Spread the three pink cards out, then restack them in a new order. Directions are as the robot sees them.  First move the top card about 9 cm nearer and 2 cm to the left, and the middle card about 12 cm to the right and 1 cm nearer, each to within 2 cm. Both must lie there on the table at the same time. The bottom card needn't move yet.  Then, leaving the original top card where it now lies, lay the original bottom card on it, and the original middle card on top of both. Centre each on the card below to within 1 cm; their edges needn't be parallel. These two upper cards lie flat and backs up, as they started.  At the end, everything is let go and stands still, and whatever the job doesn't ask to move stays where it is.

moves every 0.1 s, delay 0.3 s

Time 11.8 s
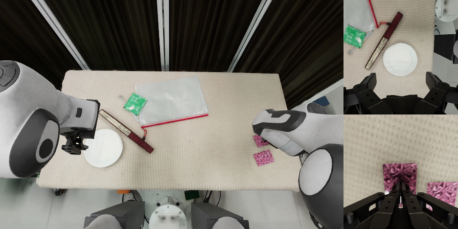C568 R613715305498600498526499403001e574563246 L437641290499600502497502400085e435559170

R503509501501498498499
R506509501501498498499
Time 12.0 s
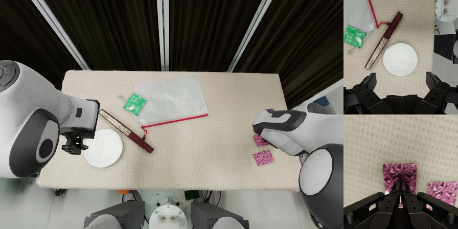C568 R613715305498600499525499403001e574563246 L437641290499600502497502400085e435559170

R510510500501498498499
R517510500501498498499
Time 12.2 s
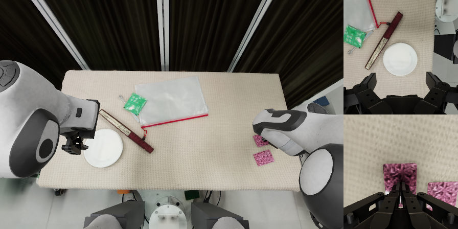C568 R613715305498600499525499403001e574563246 L437641290499600502497502400085e435559170

R524511499501497498499
R531512497501497498499
R536512495501497498499
